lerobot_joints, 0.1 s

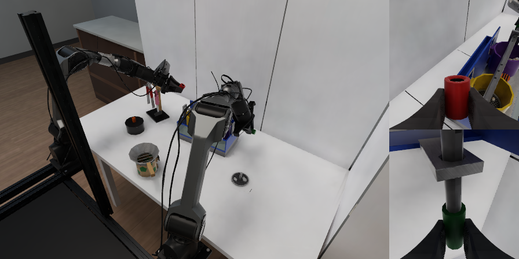R joints 19 121 -99 -25 57 -65, 493 -229 142, 38 -24 -90, 93 11 36, 20. L joints -4 107 -72 -87 41 112, 476 123 214, 56 -71 -43, -79 -62 0, 24. Camera -252 -534 764, 61 48 -63, 62 -78 0
{"right_j1.pos": 18.6, "right_j2.pos": 120.7, "right_j3.pos": -99.5, "right_j4.pos": -25.2, "right_j5.pos": 57.1, "right_j6.pos": -64.6, "right_grip.pos": 20, "left_j1.pos": -3.7, "left_j2.pos": 107.0, "left_j3.pos": -71.9, "left_j4.pos": -86.7, "left_j5.pos": 41.2, "left_j6.pos": 111.6, "left_grip.pos": 24}

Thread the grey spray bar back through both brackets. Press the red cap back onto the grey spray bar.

{"right_j1.pos": 18.6, "right_j2.pos": 120.7, "right_j3.pos": -99.5, "right_j4.pos": -24.3, "right_j5.pos": 56.8, "right_j6.pos": -64.9, "right_grip.pos": 0, "left_j1.pos": -3.7, "left_j2.pos": 107.0, "left_j3.pos": -71.9, "left_j4.pos": -86.7, "left_j5.pos": 41.2, "left_j6.pos": 111.6, "left_grip.pos": 0}
